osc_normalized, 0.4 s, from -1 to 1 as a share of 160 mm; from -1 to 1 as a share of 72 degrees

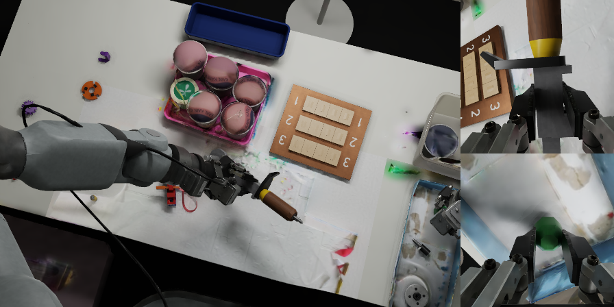R 422 -383 28, 3 -2 -100, 55 83 0, 26. L 353 51 108, 15 -64 -75, -89 25 -39, 24. Camera 142 42 1317, 22 6 -97, 26 -97 0

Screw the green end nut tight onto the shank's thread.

[-0.065, 0.172, 0.338, 0.088, -0.128, 0.124, 1.00, 0.000, 0.000, 0.000, 0.000, 0.000, 0.000, 1.00]
